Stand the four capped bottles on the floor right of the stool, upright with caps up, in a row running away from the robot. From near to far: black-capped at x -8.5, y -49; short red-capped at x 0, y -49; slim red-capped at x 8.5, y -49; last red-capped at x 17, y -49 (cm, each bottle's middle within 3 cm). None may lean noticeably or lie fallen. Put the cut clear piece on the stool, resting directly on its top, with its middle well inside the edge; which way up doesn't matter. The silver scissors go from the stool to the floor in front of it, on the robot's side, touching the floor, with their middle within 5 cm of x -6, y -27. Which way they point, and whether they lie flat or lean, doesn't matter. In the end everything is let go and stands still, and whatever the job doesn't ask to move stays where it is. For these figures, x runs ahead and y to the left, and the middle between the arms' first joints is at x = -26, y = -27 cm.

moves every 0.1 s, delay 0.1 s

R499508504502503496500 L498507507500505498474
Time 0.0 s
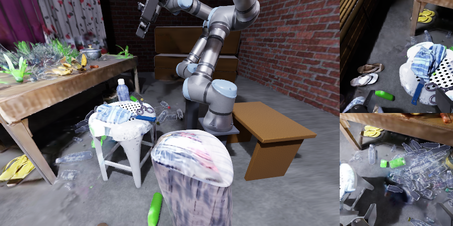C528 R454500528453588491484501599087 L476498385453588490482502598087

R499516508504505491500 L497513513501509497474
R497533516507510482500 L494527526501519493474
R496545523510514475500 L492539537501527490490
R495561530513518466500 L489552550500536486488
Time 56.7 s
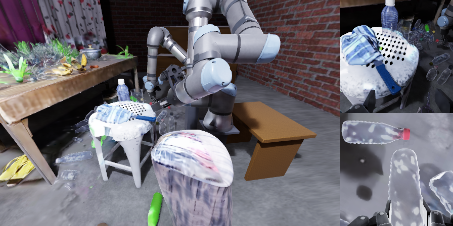C528 R465661612522596517564499423046 L493562393450557565575489566087

R498471402472460523490
R499474401470460521490
R499476400468459518490
R499478400466459516490
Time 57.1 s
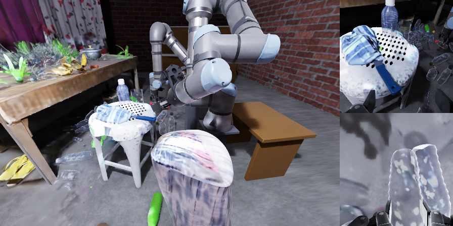C528 R465655589500600497586498449046 L493562393450557565575489566087

R500479400465459513490
R500480400464460510490
R501481400463460507490
R502483400462460504490
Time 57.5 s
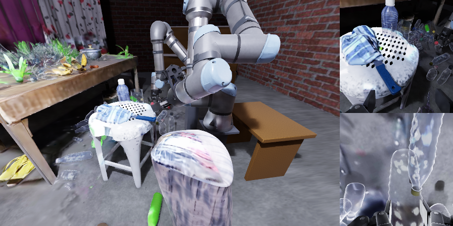C528 R465650565496594468598498481046 L493562393450557565575489566087

R501486400462460500490
R502489400462460497490
R504494402463461493490
R504498405464462491490
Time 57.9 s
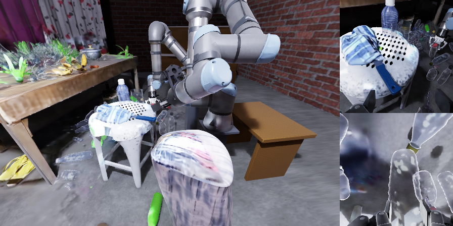C528 R465647541511580441599499516046 L493562393450557565575489566087

R505507417469466490490
R505516428474471490490
R504527446481478492490
R504536461486484493490
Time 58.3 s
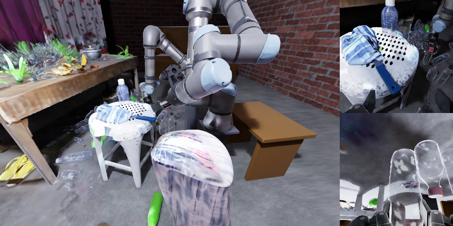C528 R466649520536560429590499544046 L493562393450557565575489566087

R502539475492490495490
R502538485495494497490
R501529492497497498490
R501519496
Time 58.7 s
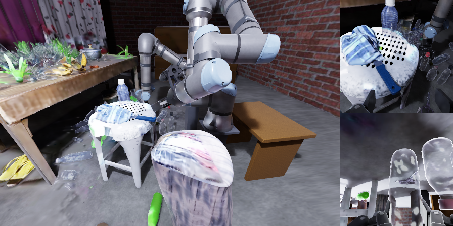C528 R467657513546552428585500553046 L493562393450557565575489566087

R500510498
R500505499
R500502499
hold
